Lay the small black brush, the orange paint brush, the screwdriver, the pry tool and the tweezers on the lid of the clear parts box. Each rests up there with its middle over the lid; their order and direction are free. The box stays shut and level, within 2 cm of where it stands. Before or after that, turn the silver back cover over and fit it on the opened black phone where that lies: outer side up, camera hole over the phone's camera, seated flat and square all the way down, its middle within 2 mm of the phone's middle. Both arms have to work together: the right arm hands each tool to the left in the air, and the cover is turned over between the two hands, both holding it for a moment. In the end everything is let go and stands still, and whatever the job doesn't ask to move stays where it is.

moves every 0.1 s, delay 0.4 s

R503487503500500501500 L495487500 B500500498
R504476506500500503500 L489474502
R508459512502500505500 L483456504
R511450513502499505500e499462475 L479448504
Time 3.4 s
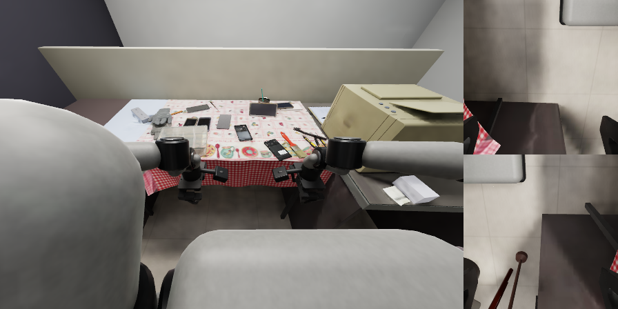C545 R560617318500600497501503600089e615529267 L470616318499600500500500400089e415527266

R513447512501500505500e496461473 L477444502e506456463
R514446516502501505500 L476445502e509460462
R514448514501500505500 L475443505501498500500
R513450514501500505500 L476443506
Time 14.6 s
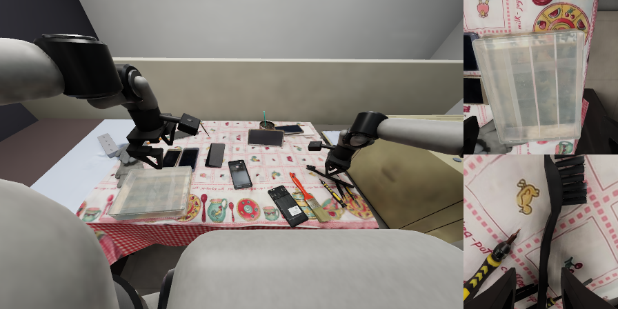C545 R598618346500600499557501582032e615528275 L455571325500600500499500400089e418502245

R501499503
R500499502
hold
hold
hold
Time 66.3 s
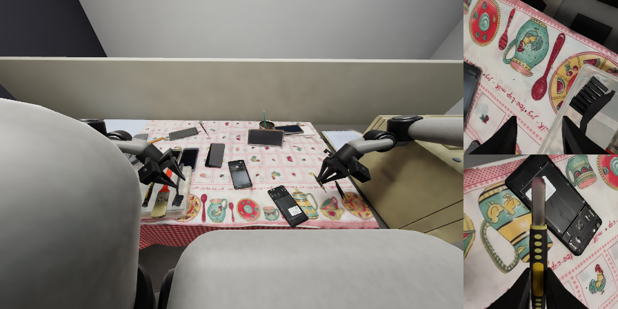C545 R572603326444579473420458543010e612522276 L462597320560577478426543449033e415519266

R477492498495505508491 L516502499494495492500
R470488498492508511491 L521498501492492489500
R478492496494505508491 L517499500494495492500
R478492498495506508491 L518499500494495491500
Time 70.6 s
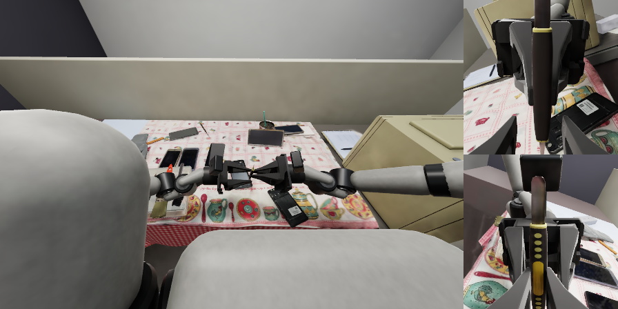C545 R514585320400500500499466594010e611534279 L516591323600500500500534406033e419543278

L500500500500499500467
L500500500500500500481
L500500500500500500491
L499500501500500500491
L499500501500500500491
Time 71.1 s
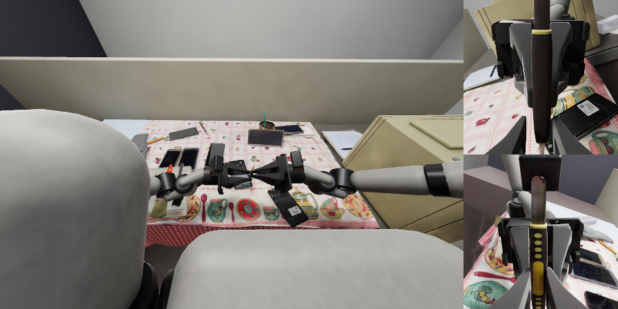C545 R514585320400500500500466594010e611534279 L516591323600500500500534406014e419543278

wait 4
R500500500500500500515
R500501500500500500515
R500500500500500500513
hold
hold
hold
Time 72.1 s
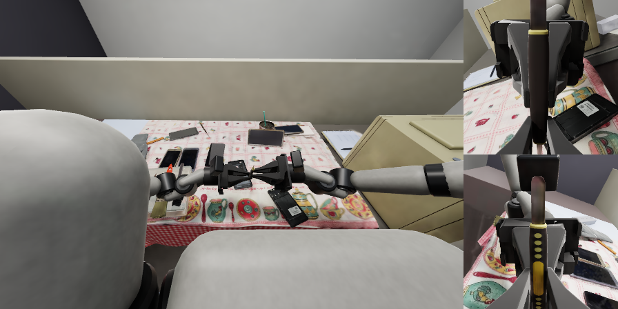C545 R514585320400500500500466594017e611534279 L516591323600500500500534406010e419543278

hold
R513502500501499498500 L487500500501501501491
R527503501502498496500 L474500500502502503491
R537506503505496491500 L463502504505503508491
R540509505507495487500 L460502507508505512491
R525504504506496491500 L474498507506504508491
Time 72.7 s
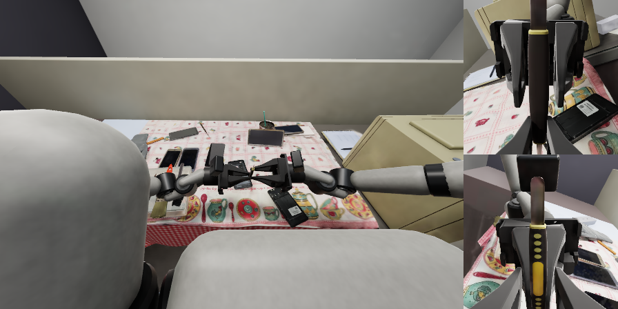C545 R515584320400500499499466594023e612534279 L516590322600500499499534406010e418542278

R522505504506495490500 L477498506506504509491
R525508501508492487500 L472500503508507512491
R530509503510491484500 L465500505511508514491
R531509504510492484500 L463501507511508515491
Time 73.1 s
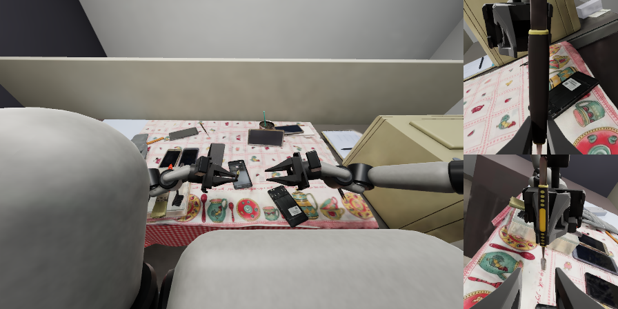C545 R527586321401511494490460591023e613529275 L504592322599511492489540409010e417537275

R530509503509491484500 L466502504510509515491
R530509503509491484500 L465501504510509515491
R530508503510491485500 L465501504510509515491
R531509503509491485500 L465502504510508515491
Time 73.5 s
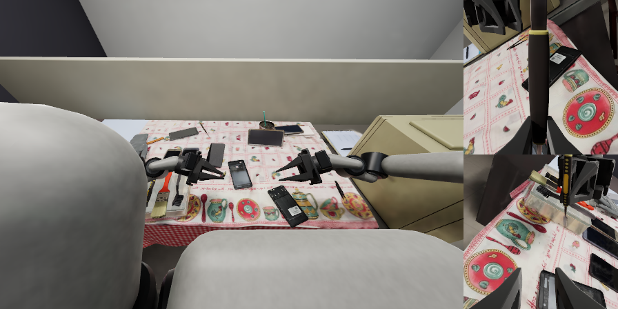C545 R536589321406529485473454584023e613525273 L494592323595527484473546415010e416532273

R531510503509491484500 L465501504510508514491
R530509503509491484500 L465501504510509514491
R530508503509492485500 L464503505510509515491
R532508504509492484500 L465503504510509515491
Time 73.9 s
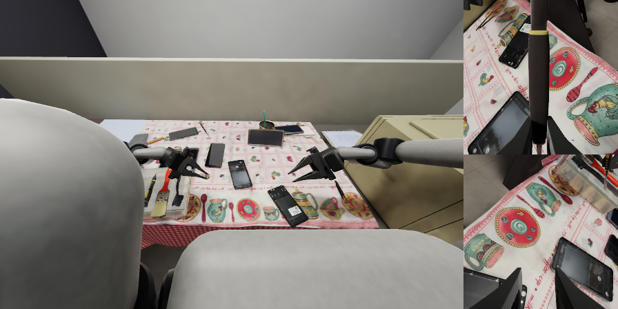C545 R548593322416551479452452573023e613521272 L481594324585548477453549427010e416527272

R532508504509492484500 L465503504510508515491
R532508504510491485500 L465503504510508515491
R532508503510491485500 L465504505510508514491
R531508503509492485500 L465504505509508514491
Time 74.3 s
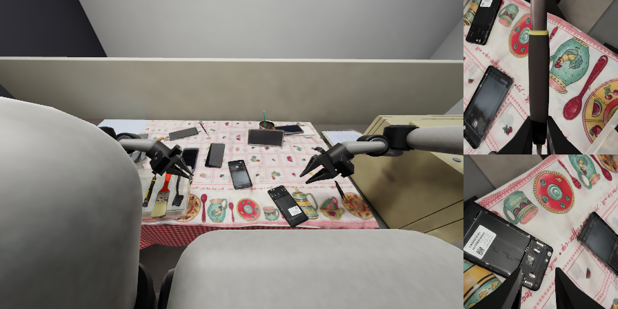C545 R557596323430568477435455561023e613518272 L469595325572565475436547439010e416524271

R530507505509492486500 L466505505509508513491
R529507505509492486500e504499492 L466506504509508513491
R531508504509492486500e505499490 L466506503509508513491
R533511502509492486500 L468508501509509513491
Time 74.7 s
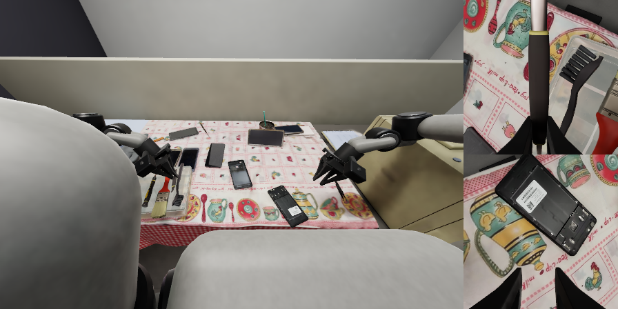C545 R572601324454586479417466544023e613516270 L454598326550583477418538457010e415521270

R536515500508493486500 L470508502509509513491
R535514502508493486500 L470509501508508512491
R522507504506496492500 L481506500505504507491
R518509502504497495500 L485504500504503505491
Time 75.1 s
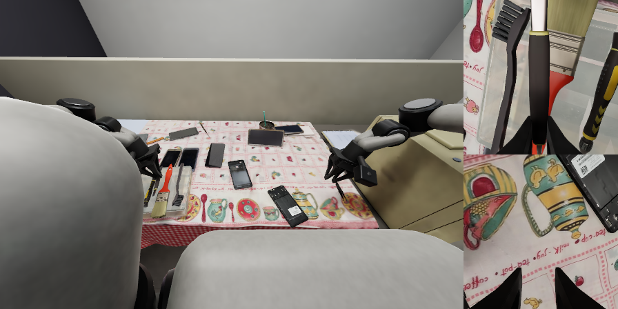C545 R585603327475596488406479528023e614514267 L439601328529594484407524472010e415520268

R520512502503497495500 L487504502505504506491
R522514501503498495500 L486504502504504506491
R517511501503499497500 L489503501503503504491
R514508501502499497500 L492501501503502503491
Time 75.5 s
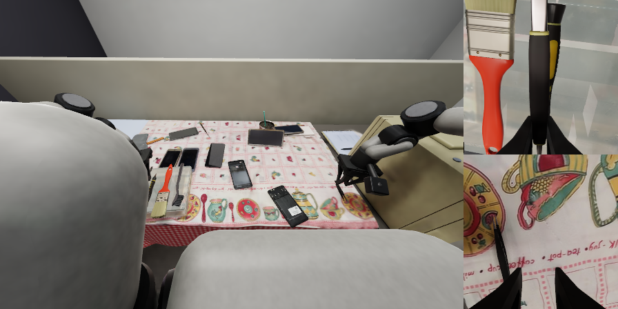C545 R596608327492600495402493518023e615514264 L429604328514599491402512483010e413519265

R509508502 L494501501503501502491
R504509502 L494500502502501502491
R503509501 L495500501502501502491
R502508501 L496500502
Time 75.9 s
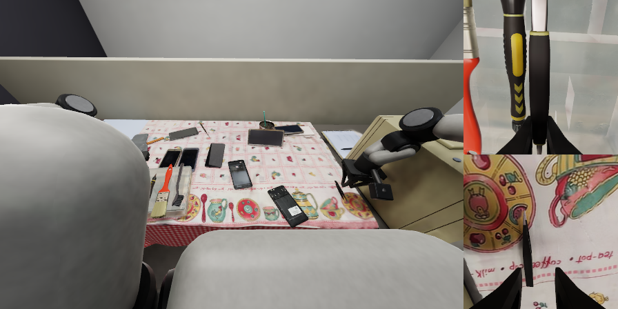C545 R604612327498600498401499514023e615515264 L424606329506600495401505488010e413519264

R502507501 L497500501502501501491
R502507501 L497500501
R502506502501500499500 L497499501501501501491
R502506502 L497500501
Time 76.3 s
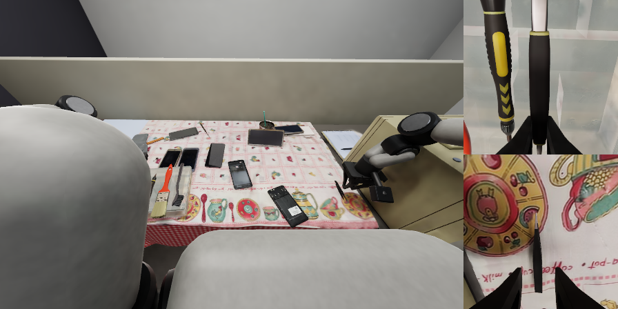C545 R606615327500600499401500514023e616516264 L422607329503600498401503490010e412519263

R501505501 L498499501501501501491
R500504500 L499499501
R500502500
hold
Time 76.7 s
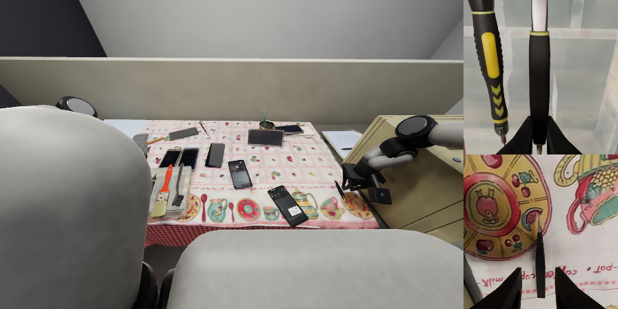C545 R606617328500600499401501514023e616517265 L421607329501600499400501491010e412519262

hold
L500499502
hold
hold
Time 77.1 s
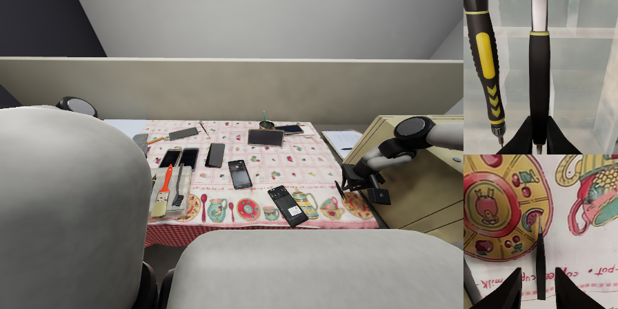C545 R606618328501600499401501513023e616518265 L420607329500600499400500491010e412519262

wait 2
R499506504500499500500 L500504500
R499511507500498500500 L500508500
R498509505 L501507499
R498506504 L502506499
R499506503 L501507500
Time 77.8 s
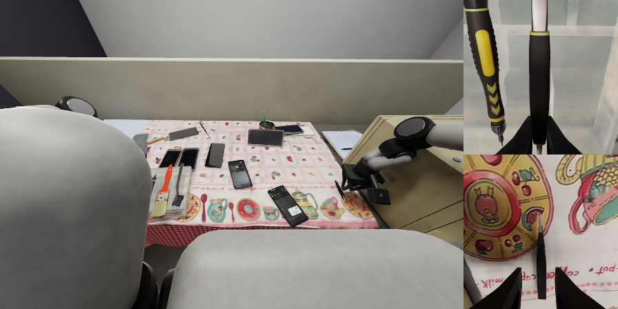C545 R607618328501600500401501514023e616518266 L420607329500600499400500491010e412519262

R500507502 L501508499
R499505502 L502506499
R499503502 L502505500
R499503502 L502505500
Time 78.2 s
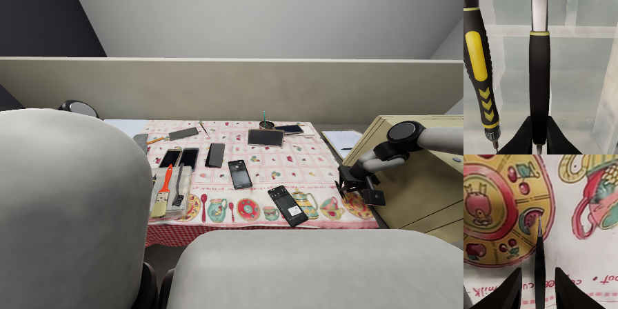C545 R606622329501600499401501512023e616520268 L419609329500600500400500491010e412519262

R499504502 L502506499
R499504502 L502506499
R499504502 L502506500
R500502502 L502504500
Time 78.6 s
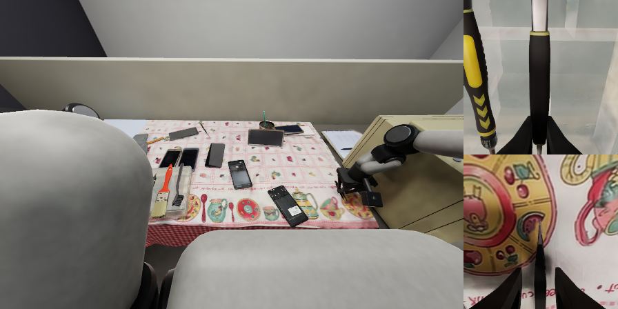C545 R606625329501600499401501512023e616522269 L419611329500600500400500491010e412520263

L502503500
L501502499
L501502499
hold
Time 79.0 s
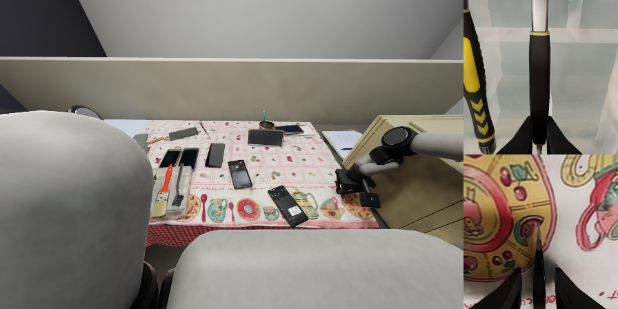C545 R606626329501600499401501512023e616522269 L419612329500600500400500491010e412521263

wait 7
R500500501501500500477 L500500500500500500523
R500500501501500500477 L500500500500500500523
R502500500500500499489 L500500500500500500519
R501500500500500500494
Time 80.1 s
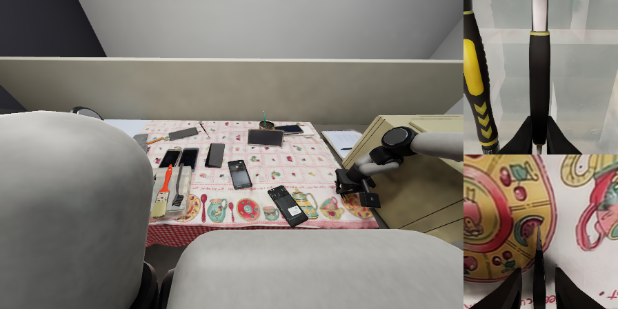C545 R606626329500600499401500512024e616522269 L420613329500600500400500491010e412521263

R501500499500500500494
R502500499500500500494
hold
hold
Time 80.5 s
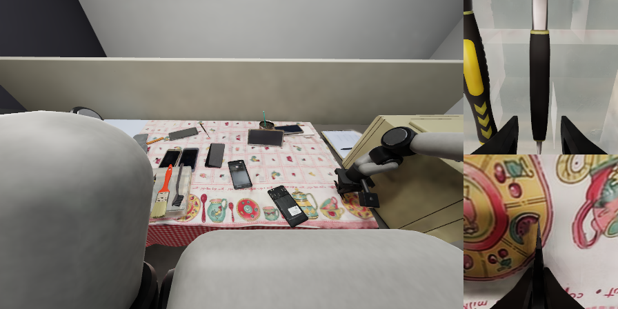C545 R606626330499600500401499512007e616523269 L420613329500600500400500491031e412521263

hold
R498488500 L503487500500500498500
R496475500499501501494 L506474500499499497500
R486467498496504506494 L514471499496495493500
R476465500495506510494 L517475500494493491500
R479474500496505509494 L515485499495494492500
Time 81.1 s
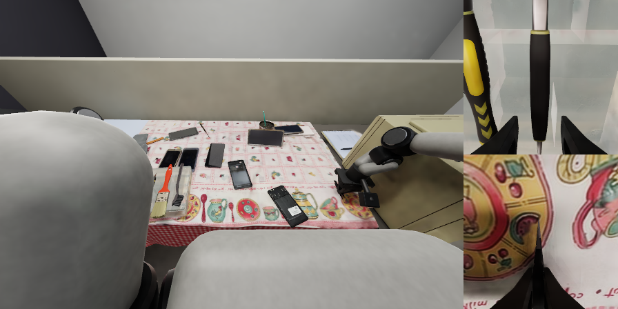C545 R606626330500600500401500512007e616522269 L420613329500600499400500491031e412521263

R477481501495505510494 L523491500494494490500
R468484499492507513494 L526493498492492488500
R462485499491508515494 L529493499491492487500
R462485498492508515494 L530493500491492487500
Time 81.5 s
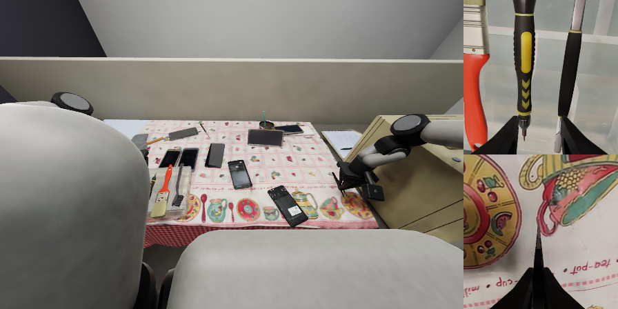C545 R600616328491599494402492518007e615519268 L426604329512599494402511485031e413519264

R464488494491508514494 L530493500492492486500
R465488495490507514494 L530493499492492486500
R464487497491507515494 L528493499492491487500
R464487497491508515494 L528494499492491487500
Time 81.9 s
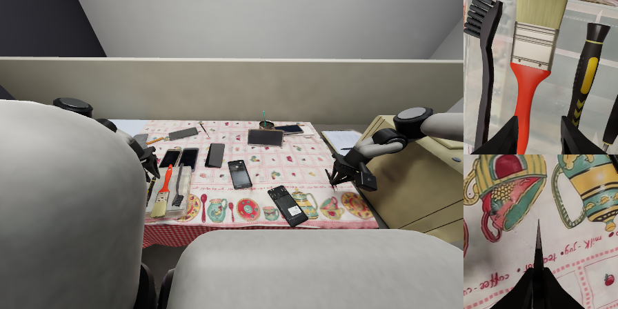C545 R588610329472595487408477531007e614519271 L437602327530594485408525471031e414520267

R464487495491508515494 L528493500492491486500
R465487496491508514494 L528494500491491486500
R464486497491508514494 L528495500491491487500
R464487496491508515494 L529495499491492487500
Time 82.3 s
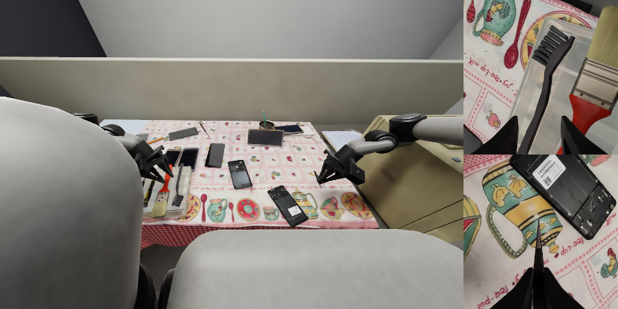C545 R574605327451585480419464545007e613520273 L450600326551583478419539456031e415522270

R462486496491508515494 L529494498491492486500
R463487496491508515494 L530495497491492486500
R463488494491508516494 L531495497491492486500
R462487496491509516494 L532493498491491485500
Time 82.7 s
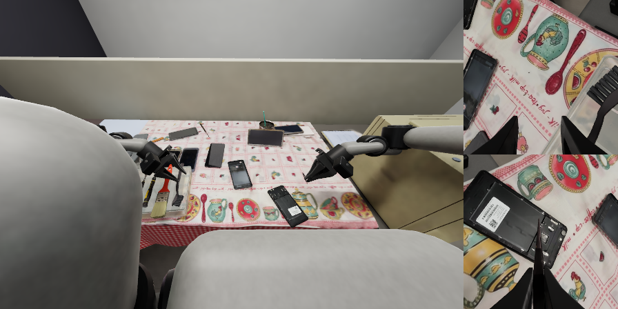C545 R561601326433571478434455560007e613521274 L462597326569568478434547441031e416524272

R463486496491509516494 L532493499491491484500
R462485496491509516494 L531493499491491485500
R463486497490509516494 L531493499491491485500
R463486496490509516494 L531492499491491485500
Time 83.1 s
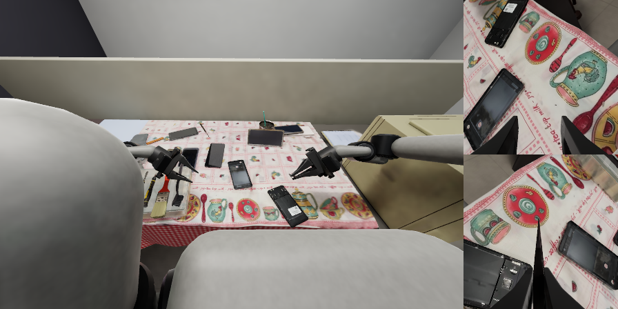C545 R549597325420556479448452570007e613523275 L472596325582554478449549429031e416527272

R464486497490509516494 L531493499491490485500
R464485496490509516494 L531494499491490485500
R466487497491509515494 L534494499491491485500
R469487496492508514494 L535494499492493486500
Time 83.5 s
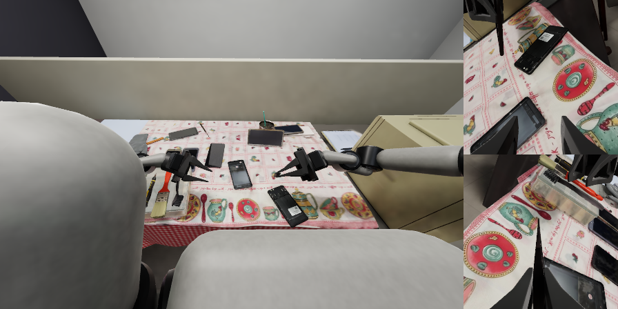C545 R533592324407533485470453583007e612527276 L485594325594530485472547417031e416531273

R480491498494505509494 L525494499494496491500
R486493499496503506494e501510500 L520496501497497495500
R490494501497504505494e501508499 L519496502498497496500
R491493501497504506494 L520496500498498496500
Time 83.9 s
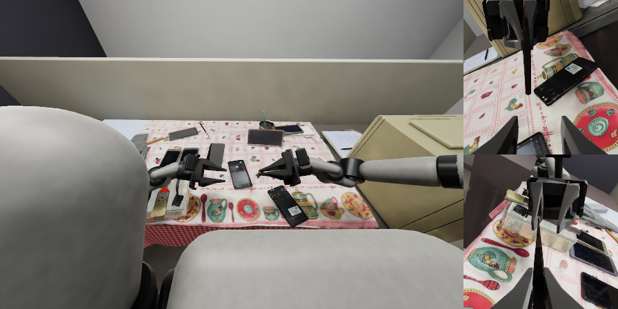C545 R520587323401512494490459591007e612532278 L498592324599510495492540409031e416536274

R493495500498503504494 L517497498498499497500
R495494500499501503494 L509499499
R496495500 L507498500
R498496500 L508499500e499505499
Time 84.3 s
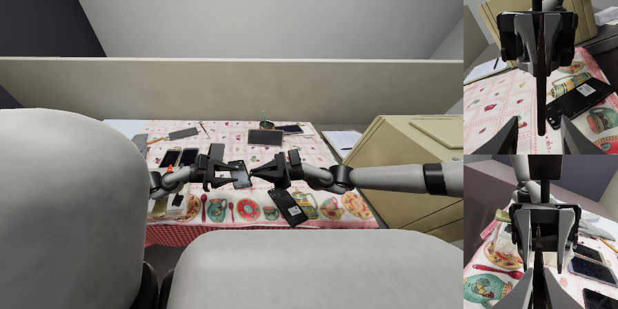C545 R514586322400503498497464593007e612536279 L507591325600502500499536407031e417540276

R499497500 L509498499e499506500
R499497500 L506498500
R499497500 L504498502
R499497500 L505497501
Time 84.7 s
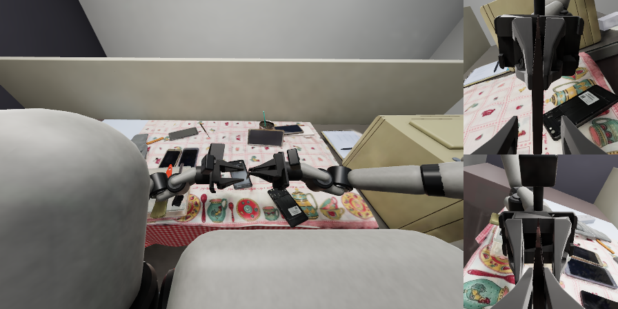C545 R513585322400501500499465594007e612536279 L511591324600500501501534406031e418542277

R499497501 L506496501
R500498501 L506497501
L504497501
L502497501
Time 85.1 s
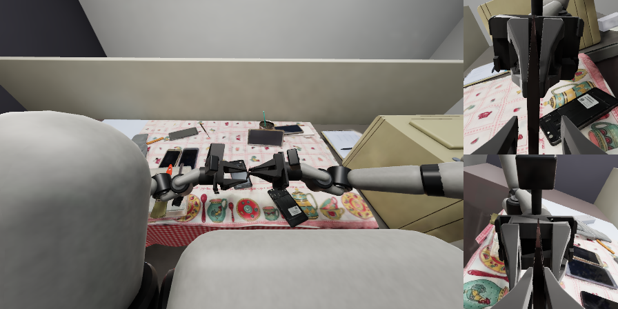C545 R513585322400501500499465594007e612536279 L513592324600500501501534406031e418543277

L501497501
L501497501
L500497501
L500498501
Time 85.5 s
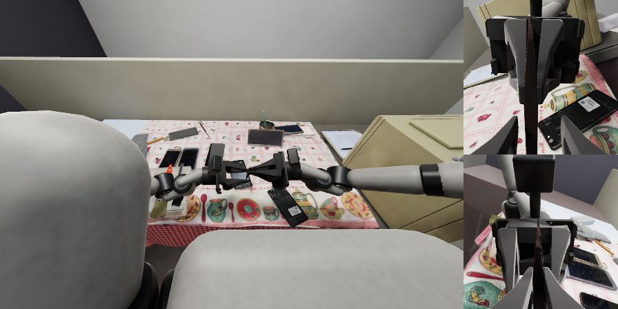C545 R513585323400500500500465594007e612537279 L515591324600500501501534406031e418544278

hold
hold
hold
L499500501500500500469
L499500502500500500469
